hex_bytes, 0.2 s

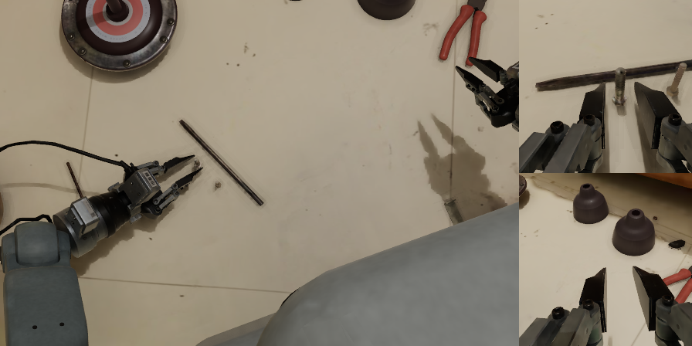R 307 998 330, -47 57 67, 82 0 57, 24. L -111 1168 214, 75 40 53, 57 1 -82, 24. Camera 1191, 0 99 17, 100 0 0

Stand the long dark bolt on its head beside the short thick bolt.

800800800800800800C288118027B1802809802C2A
